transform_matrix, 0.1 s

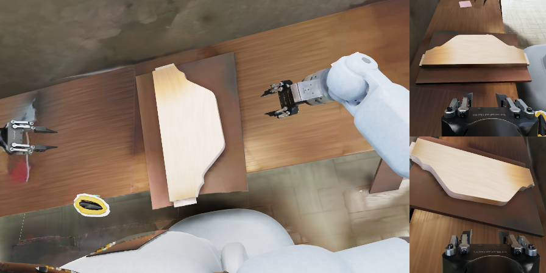R 434 -264 151, 24 59 -77, 95 2 31, 49. L 422 349 263, 0 -67 -74, -100 -1 0, 44. Camera 108 -228 1021, 29 17 -94, -14 -97 -21
right matrix: -0.201 0.951 0.236 0.434 0.807 0.024 0.590 -0.264 0.555 0.309 -0.772 0.151; gripper: 0.049
left matrix: 0.005 -1.000 0.002 0.422 -0.742 -0.005 -0.671 0.349 0.671 0.002 -0.742 0.263; gripper: 0.044

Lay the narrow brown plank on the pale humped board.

right matrix: -0.138 0.976 0.170 0.438 0.833 0.022 0.552 -0.301 0.535 0.218 -0.816 0.150
left matrix: 0.003 -1.000 0.003 0.422 -0.742 -0.004 -0.670 0.349 0.670 0.000 -0.742 0.263
